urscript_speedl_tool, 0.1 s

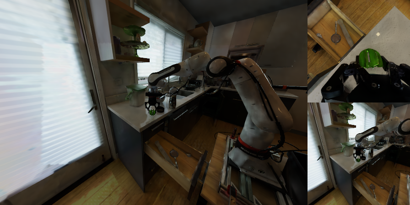R -9 367 707, 0 93 -37, -100 -1 -1, 57. Camera 413, 0 36 93, 100 -1 0

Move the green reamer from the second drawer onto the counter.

speedl(in_tool([-0.006, -0.003, 0.011, 0.00, 0.00, 0.00]), a=5)
rq_move(203)
